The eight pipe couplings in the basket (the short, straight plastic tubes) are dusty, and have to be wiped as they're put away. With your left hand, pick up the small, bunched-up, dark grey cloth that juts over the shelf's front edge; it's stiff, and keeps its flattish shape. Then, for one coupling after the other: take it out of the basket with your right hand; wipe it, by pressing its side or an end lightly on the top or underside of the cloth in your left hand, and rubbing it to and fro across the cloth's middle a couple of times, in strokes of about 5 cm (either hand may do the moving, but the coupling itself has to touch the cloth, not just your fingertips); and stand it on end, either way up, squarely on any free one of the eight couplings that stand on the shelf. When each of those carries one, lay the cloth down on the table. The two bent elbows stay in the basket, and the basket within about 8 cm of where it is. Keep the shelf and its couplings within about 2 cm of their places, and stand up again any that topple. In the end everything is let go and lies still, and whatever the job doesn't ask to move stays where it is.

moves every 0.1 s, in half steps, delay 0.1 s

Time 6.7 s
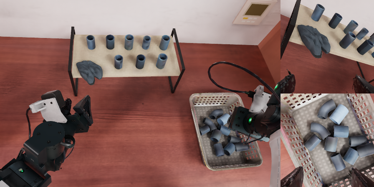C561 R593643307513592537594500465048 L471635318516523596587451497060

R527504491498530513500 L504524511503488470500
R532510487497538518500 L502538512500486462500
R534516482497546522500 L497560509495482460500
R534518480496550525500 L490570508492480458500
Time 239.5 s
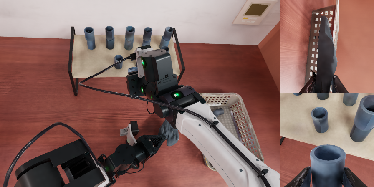C561 R510635341470565570593503537033 L539670302581516556513401509014

R475454506522488501490
R480458503518490503490
R484460501513492502490
R487464500511494503490
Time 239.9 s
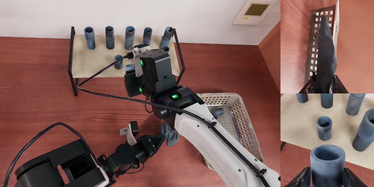C561 R508633342468562572592500540033 L539670302581516556513401509014

R489464499510494505490
R489464499510494505490
R489464499510494505490
R489466499508496506490
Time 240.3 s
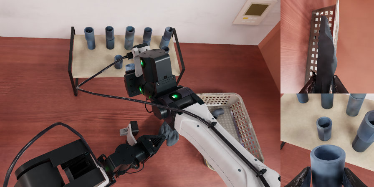C561 R508633342468561572591499541033 L539670302581516556513401509014

R491468497508496506490
R493472498506498504490
R496480499
R496490501
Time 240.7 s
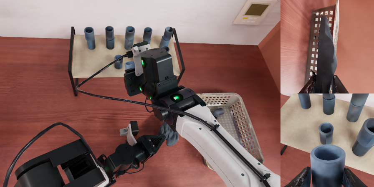C561 R507630342467558574591499541033 L539670302581516556513401509014

R497492503
R497492503
R497492503
hold
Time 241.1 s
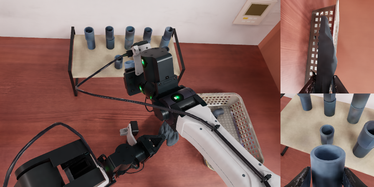C561 R507629342466558574591500542033 L539670302581516556513401509014

hold
R500504500
R500504500
R500504500
R500504500
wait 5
R495502510507502502490
R490502520516504505490
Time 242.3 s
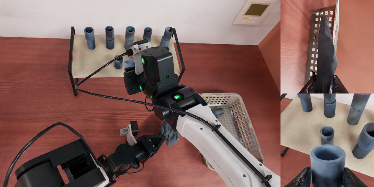C561 R506628343466556575591500542033 L539670302581516556513401509014

R484508533526508508490
R487534536523510507490
R490548539523514505490
R493552542523518505490
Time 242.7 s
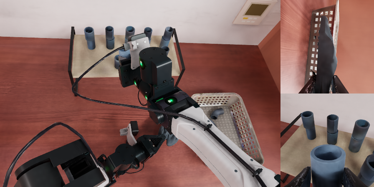C561 R501622349461536585591500542033 L539670302581516556513401509014

R493548542525518506490
R495548542525520506490
R497550541525520504490
R497552541525520504490
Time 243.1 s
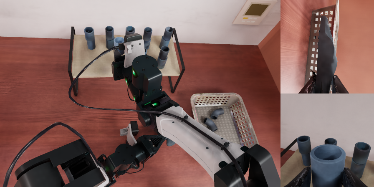C561 R497621357464512593593501536032 L539670302581516556513401509014

R505552528512516498490
R511568513497512492490
R514560504496508493490
R513558500496506495490
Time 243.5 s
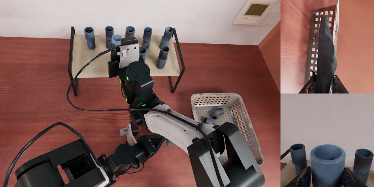C561 R495624362468501595595501532032 L539670302581516556513401509014

R513566500494506494490
R512566498491506492490
R512560498493506492490
R512554498494506494490
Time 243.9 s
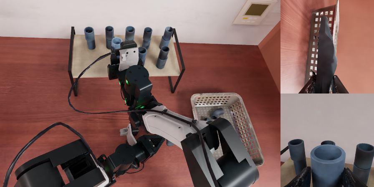C561 R495628362469501595595501531032 L539670302581516556513401509014

R512556498494506494490
R514554497494506494490
R514550497494506494490
R513544496494506494490
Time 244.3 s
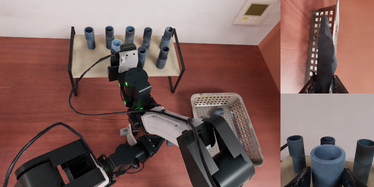C561 R495631362469501595595500531032 L539670302581516556513401509014

R513538496494506494490
R513538496494506494490
R513538496494504494490
R511538496494504494490
R510530499494504496490
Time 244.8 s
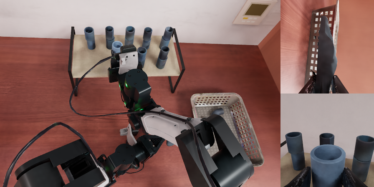C561 R495633362470502595595500530032 L539670302581516556513401509014

R508518499
R506506500
hold
hold
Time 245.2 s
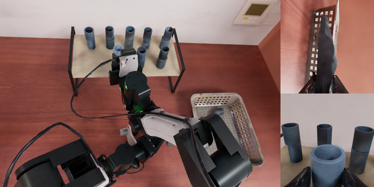C561 R496636362471504596596499529032 L539670302581516556513401509014

hold
R501506502
R500512500
R500514500
R502512499
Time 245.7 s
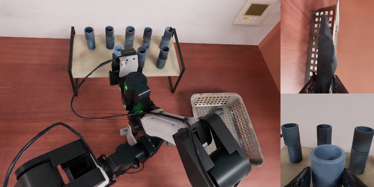C561 R496636362471504596596499529032 L539670302581516556513401509014

R500506500500500500515
R501506502500500500515
R501504502497500499513
R500504500
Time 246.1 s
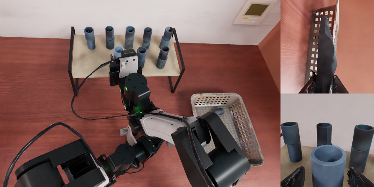C561 R496637362471503596596499529046 L539670302581516556513401509014

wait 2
R501466502508500504500
R501436502513500508500
R499410503518500511500
R506414481515500508500 L495506497494500508490
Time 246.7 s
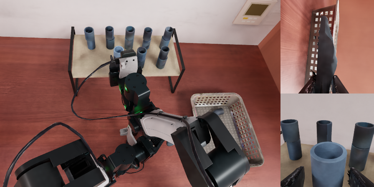C561 R496638362471504596596499529046 L539670302581516556513401509014

R513418462511500507500 L492512494489500516490
R522422438503500503500 L486510490483500525490
R521438423494500500500 L481508487480500528490
R512446441 L487500492487500519490
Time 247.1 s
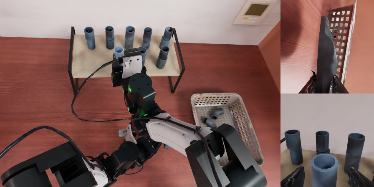C561 R500630354472507596596498529046 L537675300577536552530407521014

R514446441492500503500 L490500495490500514490
R518462433478500499500 L490512495487500519490
R520460420472500497500 L495516497490500514490
R518444420473502503500 L503510503
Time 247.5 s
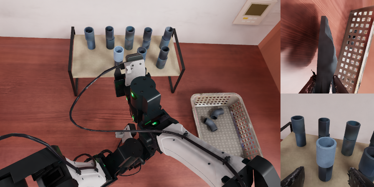C561 R502629345472521594595495529046 L534678298573548549540412527014

R517438425474502504500 L504506505
R515426432477504508500 L501510502
R508420460494504513500 L500514500499500503527
R497426486506504517500 L500512500499500503527
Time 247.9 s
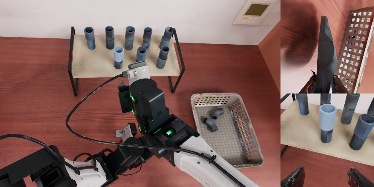C561 R506628331475544586595493531046 L535677299573548549540412527018

R495448497507504515500 L500512500499500503518
R495462497506502511500 L500512500
R494458500508502510500 L500512500
R496458499508500510500 L500512500
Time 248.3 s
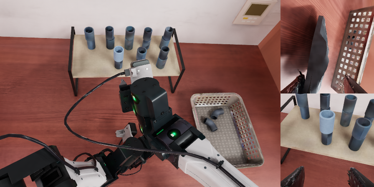C561 R507625330475543587596496529046 L535677299573548549539412527040

R496464499507500508500 L494518496
R499474498504500507500 L489522493
R497486499 L475522483
R500494500 L461526473
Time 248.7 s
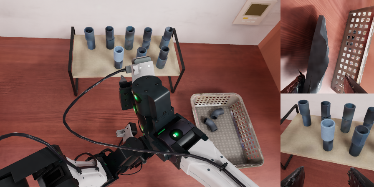C561 R506621331474540588596499529046 L535677299574546550538411526040

L440530459496500506500
L432520453496500506500
L432488453
L441460461
